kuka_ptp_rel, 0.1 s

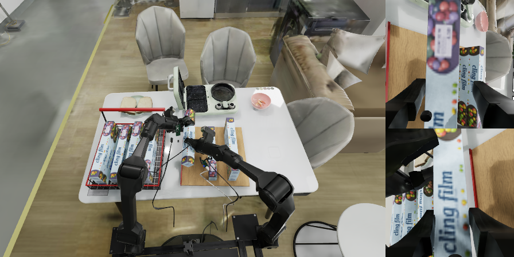R joints 37 101 -73 25 14 33, 389 30 190, 57 57 -60, -4 -71 -71, 41. L joints -12 120 -109 -48 58 0, 484 47 200, 31 -68 -66, -4 -71 71, 61. Camera -118 30 1055, 57 -1 -82, -4 -100 -1

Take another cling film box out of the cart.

R: PTP_REL {A1 0.03, A2 -0.20, A3 -0.28, A4 -5.50, A5 1.39, A6 4.18}
R: GRIP(21.8)
L: PTP_REL {A1 0.82, A2 -1.34, A3 0.83, A4 0.61, A5 0.91, A6 0.02}
L: GRIP(61.9)
